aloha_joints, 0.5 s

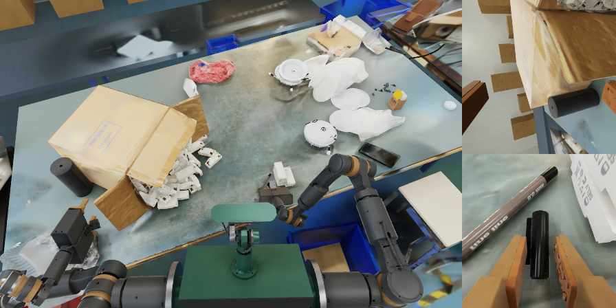R joints 29 94 114 101 19 -64 -27, 499 -151 17, 75 3 -66, 5 -100 1, 17. L joints -87 -11 -26 -144 76 -97 -134, 250 497 368, 94 0 -35, -35 1 -94, 72. Camera -121 19 1216, 57 1 -82, -1 -100 -2
[-1.526, -0.193, -0.456, -2.514, 1.326, -1.699, -2.332, 1.00, 0.505, 1.643, 1.994, 1.766, 0.327, -1.111, -0.466, 0.24]

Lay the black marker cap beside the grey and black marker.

[-1.526, -0.193, -0.456, -2.514, 1.326, -1.699, -2.332, 1.00, 0.557, 1.636, 2.009, 1.825, 0.346, -1.123, -0.469, 0.36]
